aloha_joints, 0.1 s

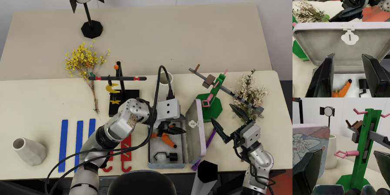R joints 0 -30 -31 -6 37 -1 55, 288 -244 165, 84 53 10, 52 -84 12, 67. L joints -72 13 -27 -9 -14 72 -59, 251 -116 182, -6 -85 -52, -100 7 0, 34. Camera -9 -3 864, 46 -2 -89, -5 -100 -1
[-1.260, 0.233, -0.468, -0.164, -0.249, 1.265, -1.026, 0.41, 0.004, -0.532, -0.546, -0.110, 0.637, -0.012, 0.955, 0.82]

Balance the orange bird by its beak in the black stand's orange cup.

[-1.301, 0.290, -0.565, -0.120, -0.245, 1.275, -1.064, 0.35, -0.041, -0.581, -0.547, -0.126, 0.730, 0.029, 1.033, 0.32]
